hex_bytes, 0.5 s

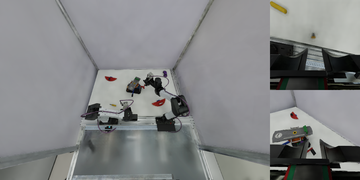R 101 768 566, -62 14 77, 76 -12 64, 42. L -103 899 207, -12 83 54, 97 -1 22, 52. Camera 970, -2 87 49, 100 2 0

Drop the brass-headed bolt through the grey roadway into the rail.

8008008008008008008697BA7F388080581A805670
